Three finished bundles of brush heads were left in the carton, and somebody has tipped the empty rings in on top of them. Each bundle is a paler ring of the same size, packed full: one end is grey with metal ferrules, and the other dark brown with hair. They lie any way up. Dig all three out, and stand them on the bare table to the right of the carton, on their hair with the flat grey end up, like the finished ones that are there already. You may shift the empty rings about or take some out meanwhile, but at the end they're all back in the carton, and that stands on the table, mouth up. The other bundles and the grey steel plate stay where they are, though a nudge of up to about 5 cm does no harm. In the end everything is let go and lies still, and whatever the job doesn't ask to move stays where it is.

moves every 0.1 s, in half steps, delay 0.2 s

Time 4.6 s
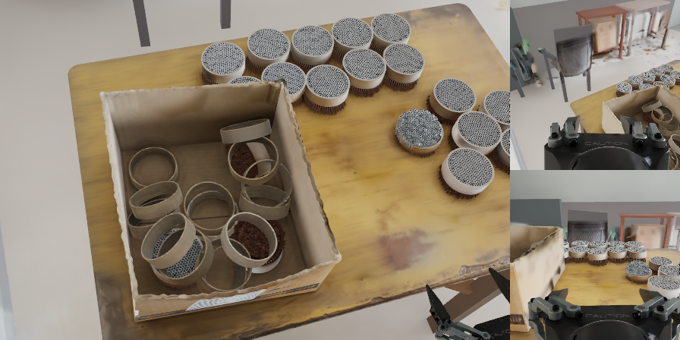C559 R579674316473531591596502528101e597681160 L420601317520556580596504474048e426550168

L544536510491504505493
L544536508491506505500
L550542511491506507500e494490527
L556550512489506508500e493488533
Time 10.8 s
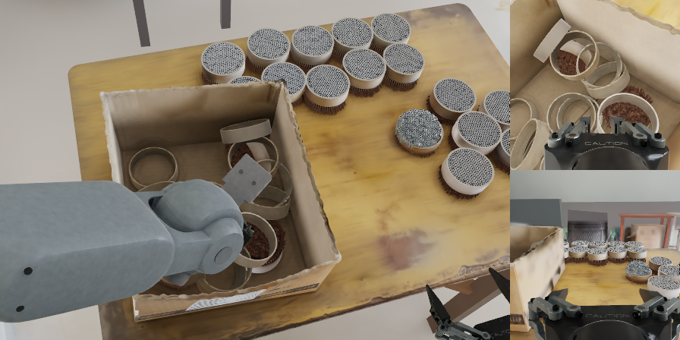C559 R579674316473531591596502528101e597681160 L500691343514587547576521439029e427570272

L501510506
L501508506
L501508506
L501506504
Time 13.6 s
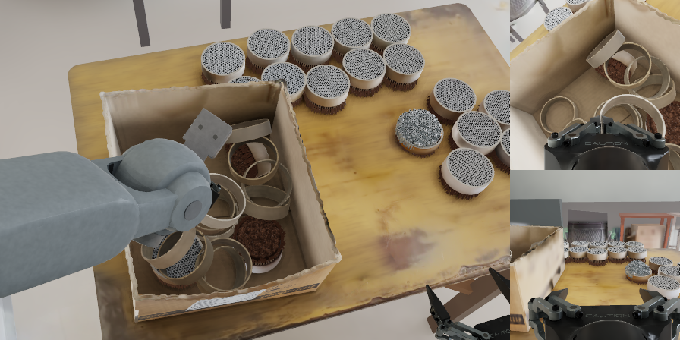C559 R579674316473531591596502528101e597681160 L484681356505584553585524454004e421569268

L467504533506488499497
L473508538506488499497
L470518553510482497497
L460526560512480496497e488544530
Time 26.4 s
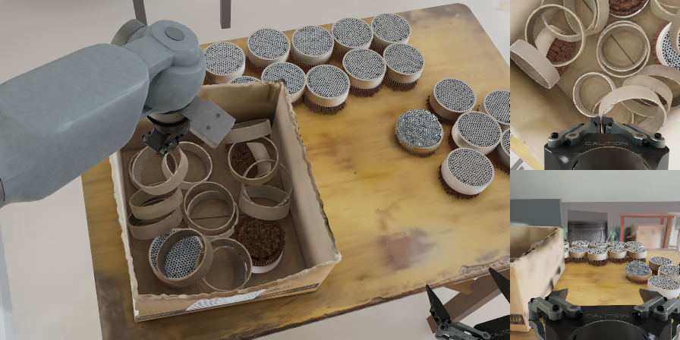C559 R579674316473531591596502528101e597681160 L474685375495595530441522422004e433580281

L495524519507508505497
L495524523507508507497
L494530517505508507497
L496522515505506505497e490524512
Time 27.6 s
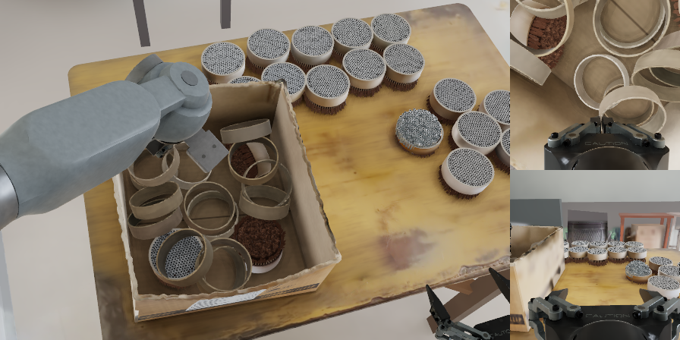C559 R579674316473531591596502528101e597681160 L471698382490591539432523431004e430591285

hold
hold
hold
L500498502500500502525
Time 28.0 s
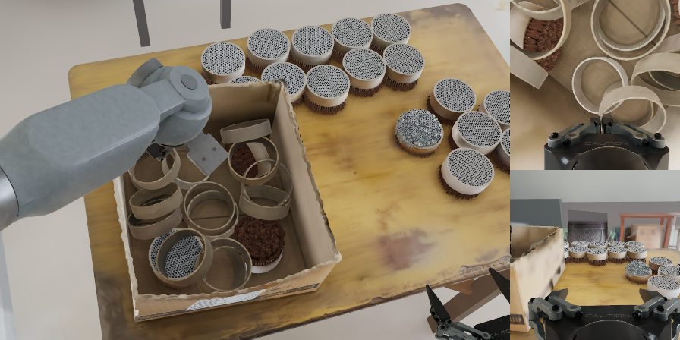C559 R579674316473531591596502528101e597681160 L471699382490592539432523430004e430592286

L500498502500500502525
L500498502500500500519
L498500500500500500506
hold
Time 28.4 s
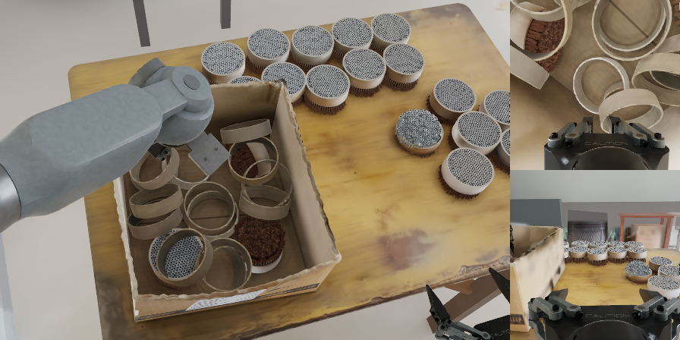C559 R579674316473531591596502528101e597681160 L472699382490591539432522431027e430592286

hold
hold
L500494498
L501488496
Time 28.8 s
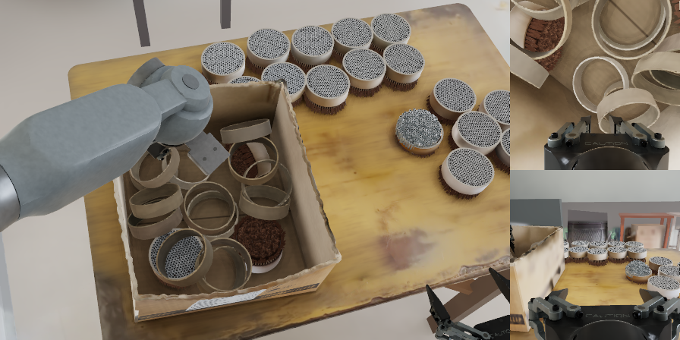C559 R579674316473531591596502528101e597681160 L471699382490591539432522431028e430592286

L501472494
L503460491
L509450468495498495500e471478482
L516448443492496489500e456476474
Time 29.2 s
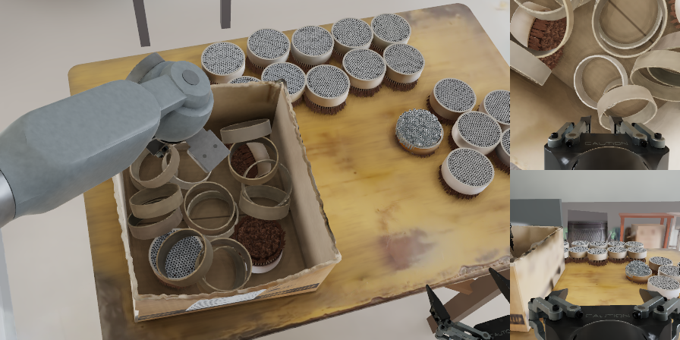C559 R579674316473531591596502528101e597681160 L471693382489591540431522431028e428589284

L519456435490496485500
L522468432487498484500
L518476431488498486500
L510484456493498491500
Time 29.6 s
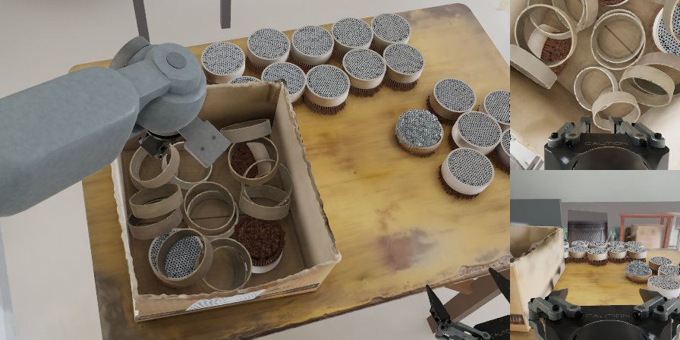C559 R579674316473531591596502528101e597681160 L475684369497594533436524427028e421584279

L514486456493498491500
L515484439490498487500
L518476431490498485500
L511488454493500491500e485482480
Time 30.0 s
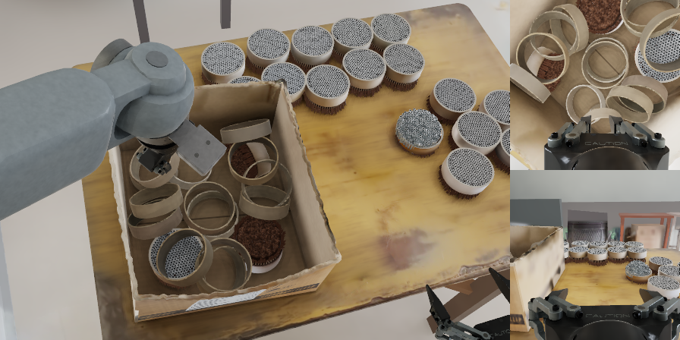C559 R579674316473531591596502528101e597681160 L477679359504596528439524425028e415582275

L513492454493500491500e487482482
L515490439490498489500
L518488431488498488500
L513492454493500491500
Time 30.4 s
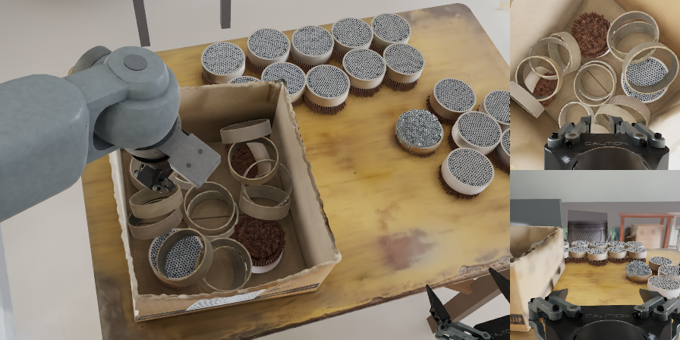C559 R579674316473531591596502528101e597681160 L480676348512597522442525422028e410579271

L512500462493500493500
L514504459493500491500
L514504459493500491500
L511504468495498493500
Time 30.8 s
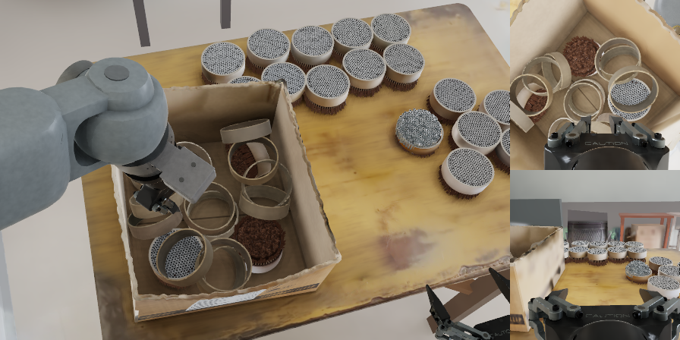C559 R579674316473531591596502528101e597681160 L483676339518597516443524421028e405579268

L510502474497500494500e495494491
L509502478497500496500e497492492
L502504488
L501510496
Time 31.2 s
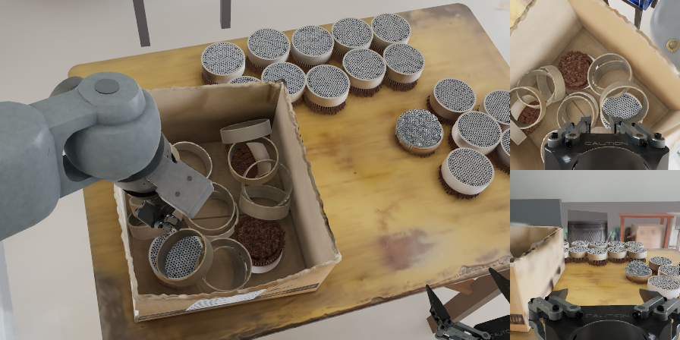C559 R579674316473531591596502528101e597681160 L485676334522597514445524420028e403579266

L502514500
L502516502
L502516502
L500512502
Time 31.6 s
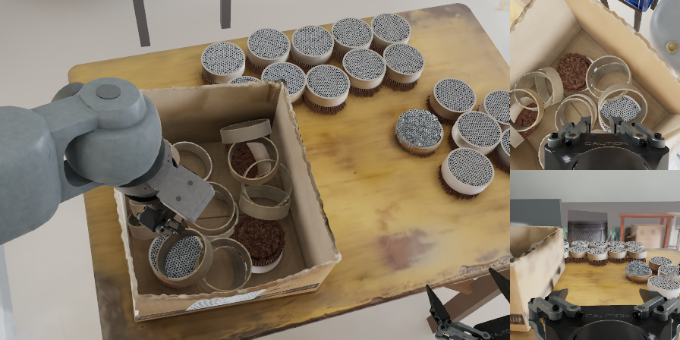C559 R579674316473531591596502528101e597681160 L486678333522597514445524420028e403579266

L498508502
hold
hold
hold
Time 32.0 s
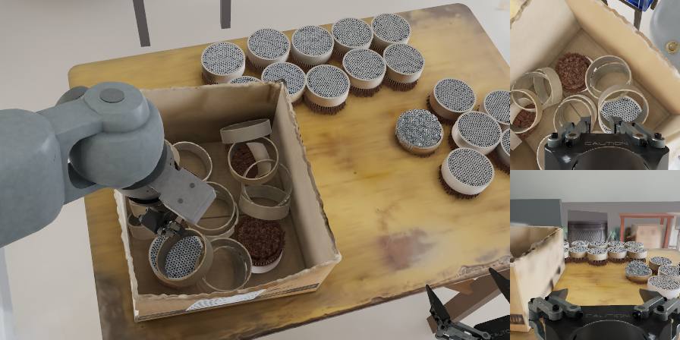C559 R579674316473531591596502528101e597681160 L486679334522597513445524420028e403580267

L500510502
L502516502
L505530503
L505538505
L502530502
L502522502
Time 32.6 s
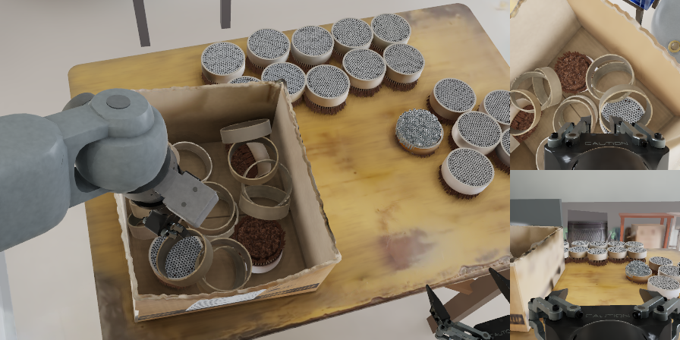C559 R579674316473531591596502528101e597681160 L487685334522597514445524420028e404582269

L505520503
L504522501
L503516504
L503514504
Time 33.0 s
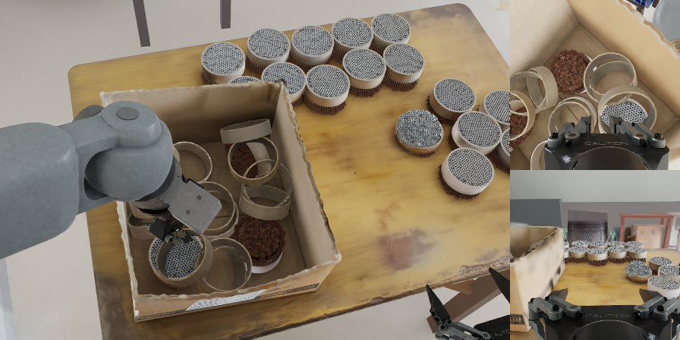C559 R579674316473531591596502528101e597681160 L487689335522597513445524420028e405584271

L502514502
L502514502
L500512502
L500510502
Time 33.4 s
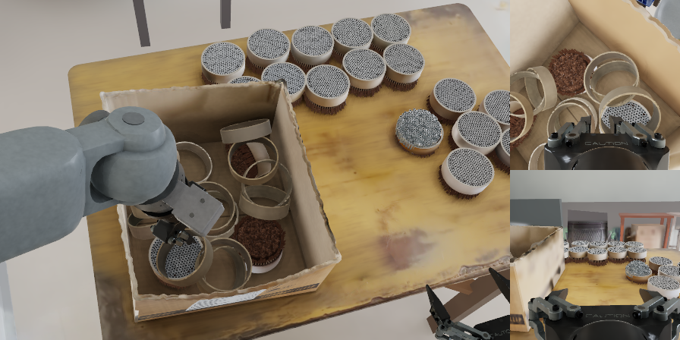C559 R579674316473531591596502528101e597681160 L488692335522597513445524420028e406585272

L500506502e506494501
Le506492499
hold
hold
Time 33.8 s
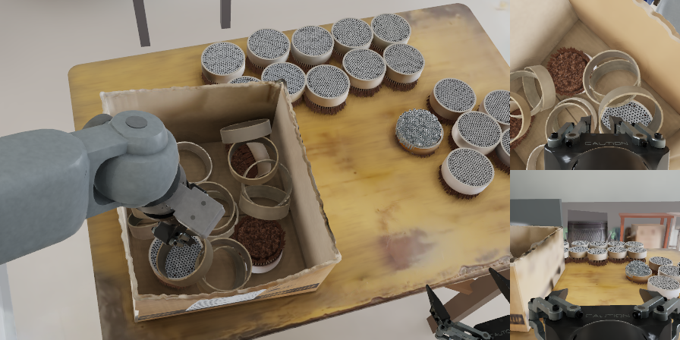C559 R579674316473531591596502528101e597681160 L488693336522597514445524420028e407585273

hold
L502500498500500498473
L502500500500500498473
L500500498500500500483
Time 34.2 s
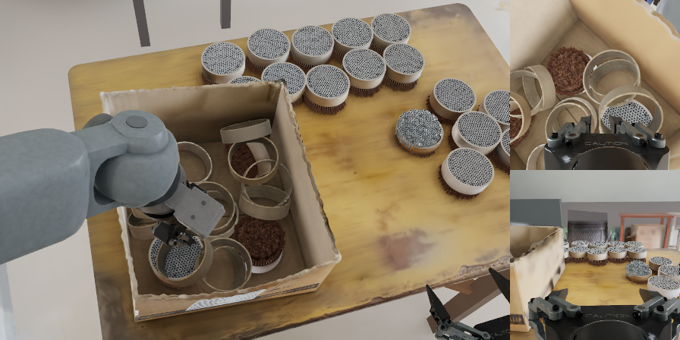C559 R579674316473531591596502528101e597681160 L488693336522597514445524420018e407584273

hold
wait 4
L500492500
L500484500498500498498
L499466496
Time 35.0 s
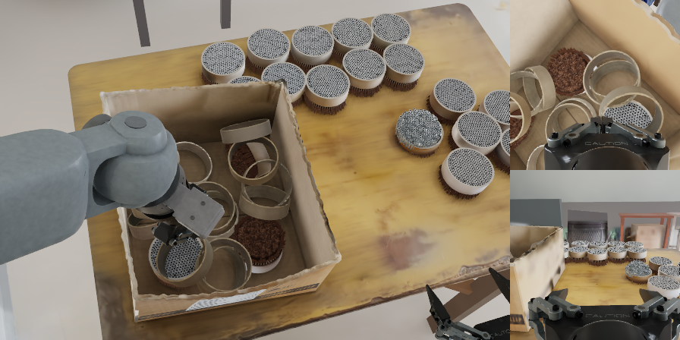C559 R579674316473531591596502528101e597681160 L488693336522597514445524420003e407584272

L499450496
L494442529504504499498
L485444561504506501498
L478460580507506503498e527486508
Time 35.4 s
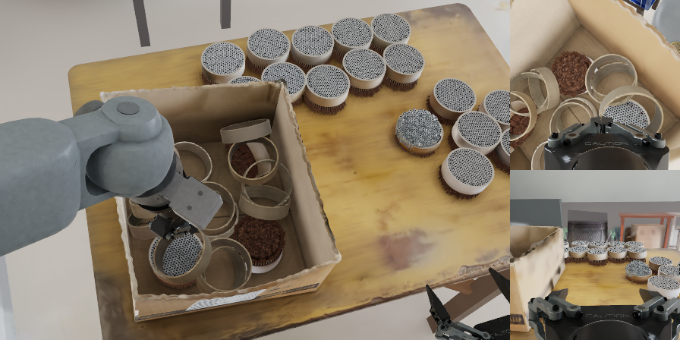C559 R579674316473531591596502528101e597681160 L488684336523597512444523421003e407581271

L482474580509506503498e530490512
L477486574507506505498
L483492549505504503498
L481496551507504503498
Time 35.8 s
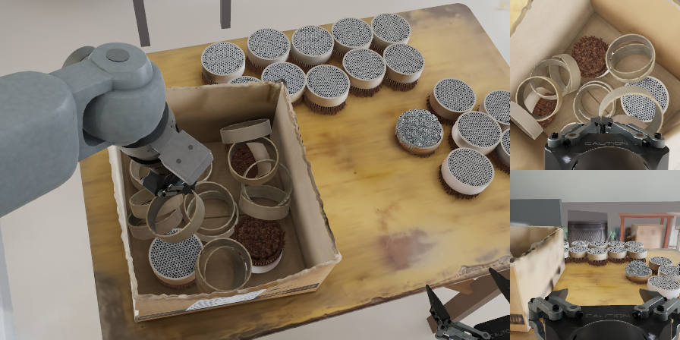C559 R579674316473531591596502528101e597681160 L484678351521597515439525425003e412580272

L479500562507508505498
L474500573507508507498
L481496551505504505498
L479502550505504507498e526504514
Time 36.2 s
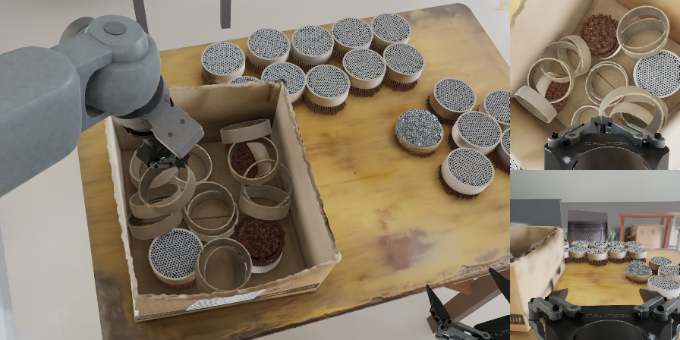C559 R579674316473531591596502528101e597681160 L480678362519596519434527430003e416582276

L473508561508510511498
L469512565508510511498
L480504543505504505498
L486514528505502505498
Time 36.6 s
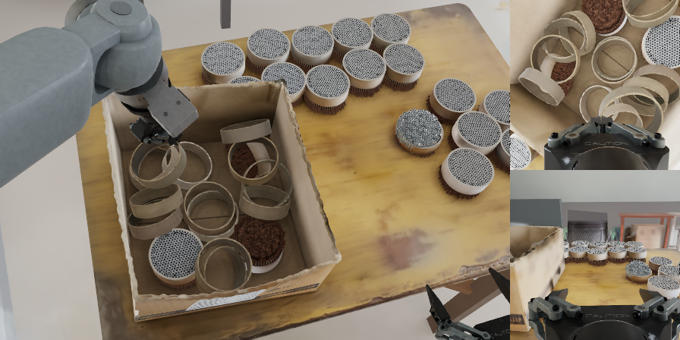C559 R579674316473531591596502528101e597681160 L476680373514597522428525435003e421584279

L487524524503504506498
L487530520501504506498
L489518518
L495514509
